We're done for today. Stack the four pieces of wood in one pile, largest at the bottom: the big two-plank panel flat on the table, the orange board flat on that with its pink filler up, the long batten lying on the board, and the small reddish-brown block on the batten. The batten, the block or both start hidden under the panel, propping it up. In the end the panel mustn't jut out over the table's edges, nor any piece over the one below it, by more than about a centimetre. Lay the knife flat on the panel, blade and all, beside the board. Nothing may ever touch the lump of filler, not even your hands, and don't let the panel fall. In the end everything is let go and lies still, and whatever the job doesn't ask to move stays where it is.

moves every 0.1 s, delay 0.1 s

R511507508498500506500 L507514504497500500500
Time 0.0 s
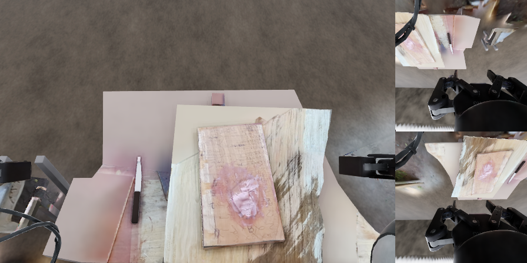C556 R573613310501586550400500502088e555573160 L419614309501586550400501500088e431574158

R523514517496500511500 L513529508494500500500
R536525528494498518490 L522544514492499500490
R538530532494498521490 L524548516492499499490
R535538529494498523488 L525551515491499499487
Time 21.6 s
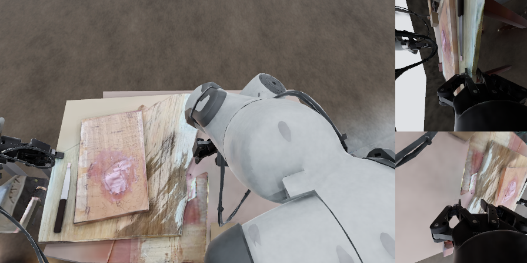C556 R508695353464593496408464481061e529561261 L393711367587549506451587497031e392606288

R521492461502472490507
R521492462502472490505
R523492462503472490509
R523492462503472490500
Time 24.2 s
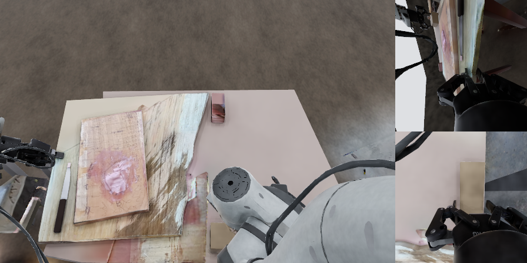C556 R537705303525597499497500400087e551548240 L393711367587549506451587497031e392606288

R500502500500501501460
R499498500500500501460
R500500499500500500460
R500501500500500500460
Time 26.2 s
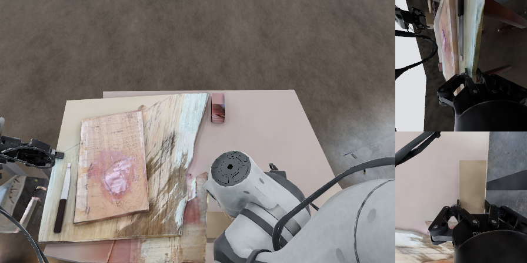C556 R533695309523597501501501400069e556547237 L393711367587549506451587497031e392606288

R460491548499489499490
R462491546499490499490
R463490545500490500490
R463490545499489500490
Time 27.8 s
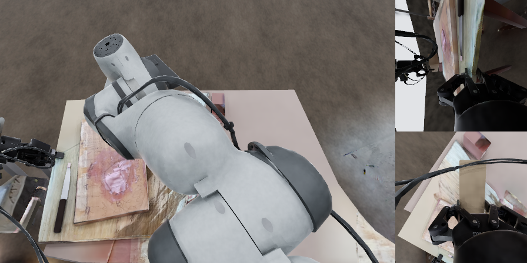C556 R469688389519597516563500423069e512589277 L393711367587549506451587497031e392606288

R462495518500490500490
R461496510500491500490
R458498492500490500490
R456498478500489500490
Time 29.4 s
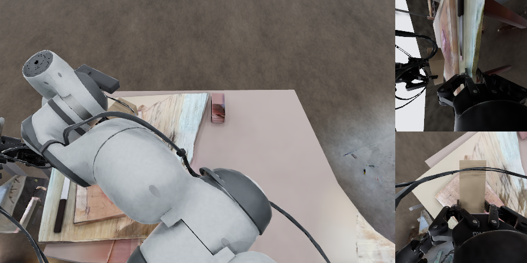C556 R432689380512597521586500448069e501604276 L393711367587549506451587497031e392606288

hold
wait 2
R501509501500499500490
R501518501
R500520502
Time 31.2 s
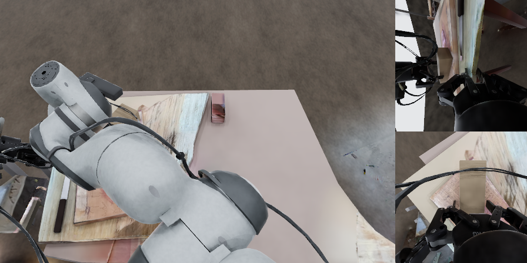C556 R432697380512597521586500449088e501608277 L393711367587549506451587497031e392606288

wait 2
R498485497
R496470494
R502467493500499500500
R509476496501498499500
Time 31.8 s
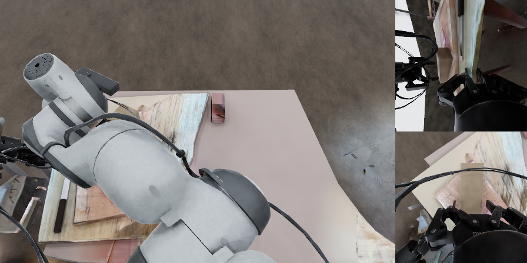C556 R431689379512597521586500450088e502604276 L393711367587549506451587497031e392606288

R527492508502496499500
R538497514503494499500
R551500519504492499500
R556501520504490499500
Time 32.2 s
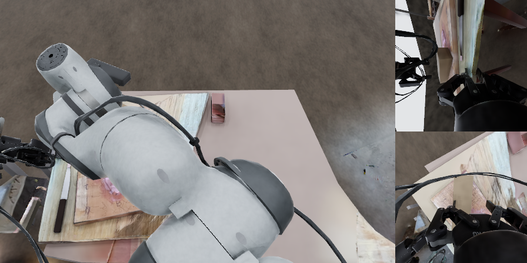C556 R443684383511596524590500456088e507592274 L393711367587549506451587497031e392606288

R557502519504490500500
R557502521504490500500
R556501521504490499500
R555501520504490499500
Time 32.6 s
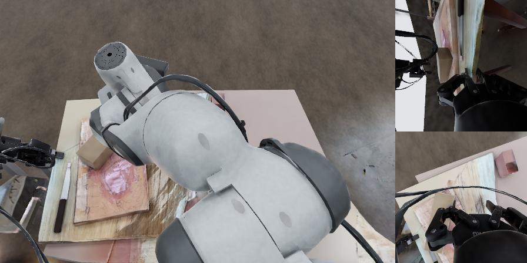C556 R468685392508595531595501470088e517581275 L393711367587549506451587497031e392606288

R555501520504490499500e530487509
R556502520504490499500e532489510
R556501521504490500500
R554502521504490500500
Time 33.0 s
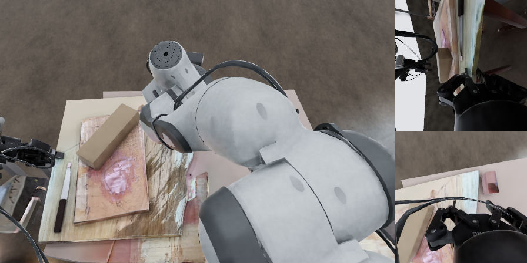C556 R493685401505592538599501484088e529576278 L393711367587549506451587497031e392606288

R549502518503490500500
R546501518503491500500
R534500513502493500500
R523501509501495500500
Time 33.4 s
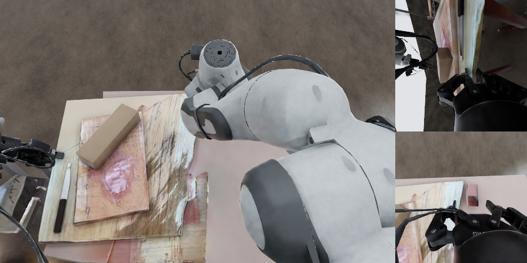C556 R515685409501590543600500498088e540575281 L393711367587549506451587497031e392606288

R505501502e515501504
Re511501503
hold
hold
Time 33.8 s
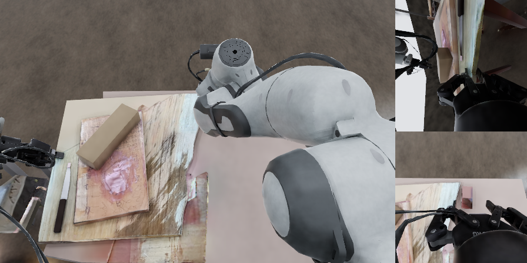C556 R520685410499590544600500501088e546575283 L393711367587549506451587497031e392606288

R498501500
hold
hold
hold
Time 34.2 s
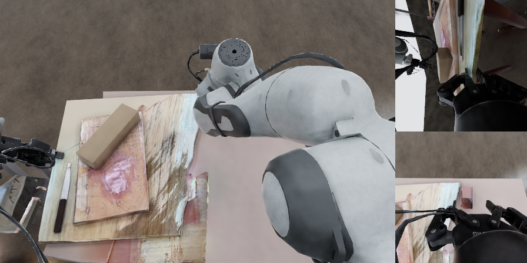C556 R519685410499590543600500501088e545576283 L393711367587549506451587497031e392606288

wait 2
R497513501500502500500
R495526501500503500500
R495533504501503500500
R497529507
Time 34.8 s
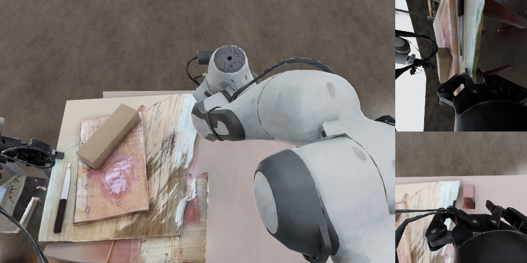C556 R518693410500590543600500498088e544579285 L393711367587549506451587497031e392606288

R501522510e503519513
R500521511e505520514
R501519511
R500517510
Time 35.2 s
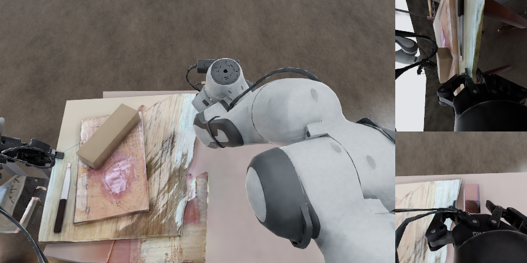C556 R518703413501590543600500497088e543587291 L393711367587549506451587497031e392606288

R497507506500500500460
R499501502500500500460
R500498499500501500460
R500499499500500500460
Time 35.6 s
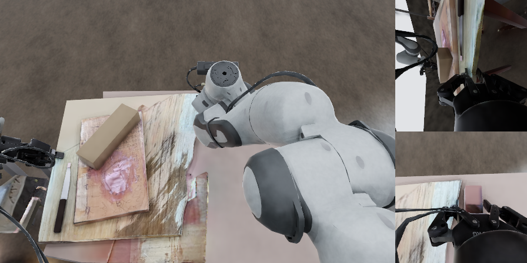C556 R517707416501590543600500497070e543591293 L393711367587549506451587497031e392606288

R500499499500500500460
R501499499500500500460
R501500499500500500460
R500499500500500500460
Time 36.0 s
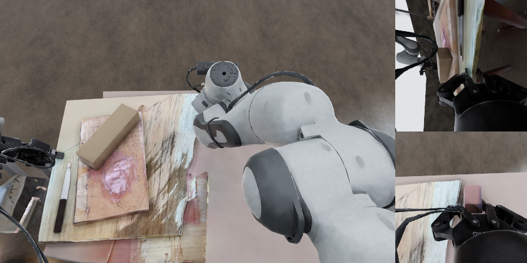C556 R517707415501590543600500497054e543591293 L393711367587549506451587497031e392606288

R500499500500500500460
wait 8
R499484500 L500488501500500504490
R498468499 L501475501501500508490
R495464494500502500490 L506472500501500507490
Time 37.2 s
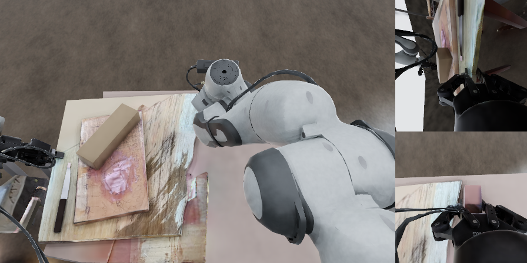C556 R517702415501590544600500497054e543589291 L393710367585552506448585497031e393604287

R493473490500504500490 L511476498501499503490
R488483489500505500490 L516493497
R488482489500506499490 L518497498
R488479488500507499490 L520493500
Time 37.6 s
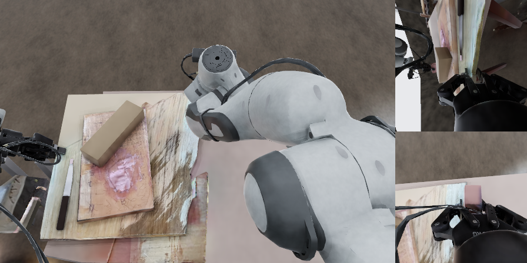C556 R513691412503590543600501491054e541580286 L397705368582557507443582497031e399594286

R488479487500507499490 L519491499
R487482487500506500490 L518492498
R487482488500506500490 L518493499
R487484487501506499490 L519493499
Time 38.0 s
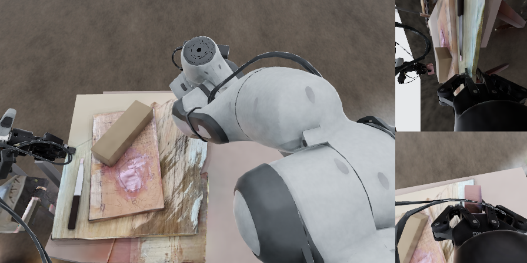C556 R507682407507590542598501481054e537575280 L404705368582557507443582497030e402591286

R486485486501507499490 L519492499
R484488485500507499490 L519492499
R485489485500506499490 L518492499
R484490486501506499490 L518493499
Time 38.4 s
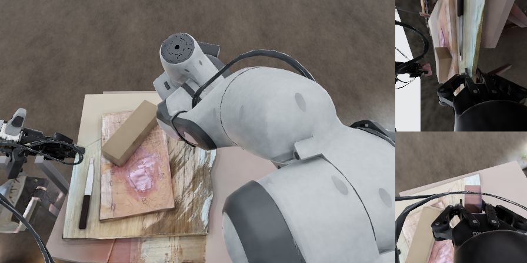C556 R500676400512590541596500472054e533571275 L411705368582557507443582497030e405588286

R484492485501507500490 L519493499
R483495484500507500490e496495492 L519493499
R482495484500506499490 L519492500
R481497483501506499490 L519492499
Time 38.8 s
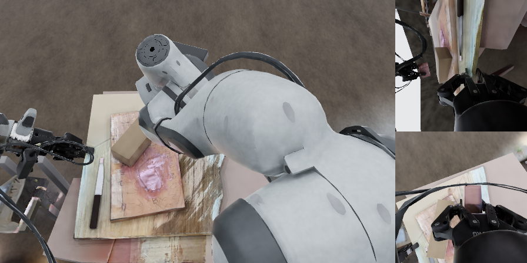C556 R492673394516590540593500463054e530568271 L419705368582557507443582497029e408586286

R480498483501506500490 L518492499
R481498482501507499490 L518493499
R483497483500507499490 L518492500
R482497485501506499490 L519492500
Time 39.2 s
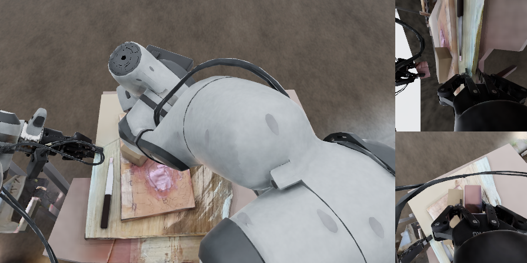C556 R483672386520590538589500454054e527567267 L426705368582557507443582497029e410584286

R483498487501505500490 L519492500
R492499494 L519493499
L518493499
R500500500 L500500500500500500490
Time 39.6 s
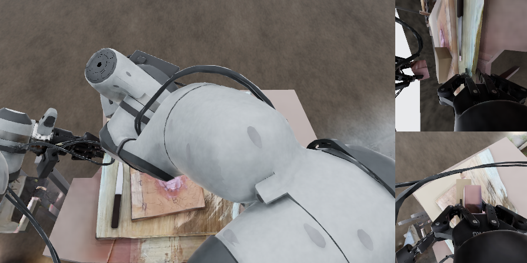C556 R477672381522590537586500450054e524567265 L432706368582557507443582497029e413583286

R500500500 L500500500
L490502499
R501499502 L490499499
L485495499
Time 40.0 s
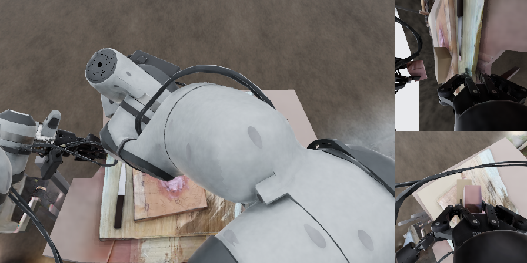C556 R477672381522590538586500449054e524567265 L433708369582557507443582496029e413585287

L486495499
L488495498
L493495498
L494495498
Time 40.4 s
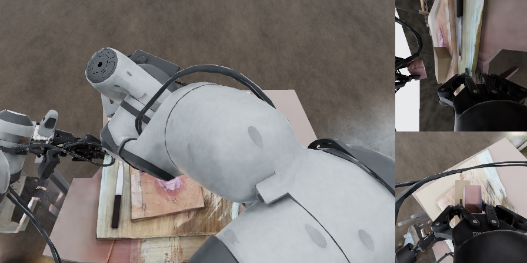C556 R477672381522590538586500449054e524567265 L431708369582557507443582496029e412585287

L494495498
L496491498500500501514
L498486498500500502512
L501490499499500512518
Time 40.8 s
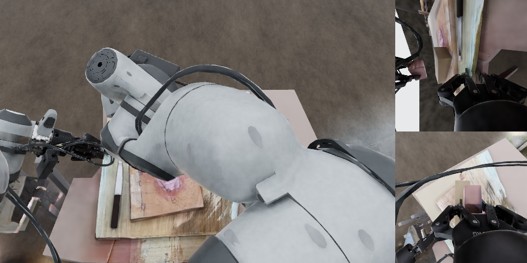C556 R477672381522590538586500450054e524567265 L430707369581558507442581496032e412585286

L500500500500500500510
L500500500500500500500
L501504498
L501509496
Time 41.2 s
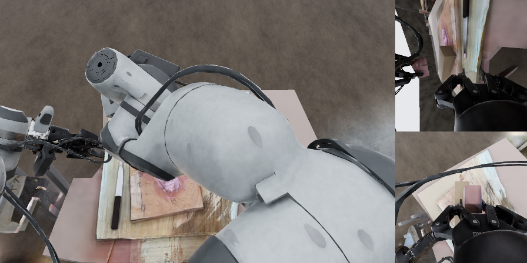C556 R477672381522590538586500449054e524567265 L429705370581558507442582496046e412583285

L501510497499500510508
L502510497498501519508
L507508496496501526506
L506508494496500527500
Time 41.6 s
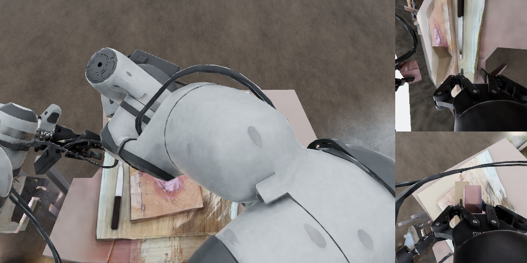C556 R477672381522590538586500449054e524567265 L429707369570572506429570495055e417579284

L500510494497500521500
L499509494498500515500
L496507496499500508500
L498504497499500503500
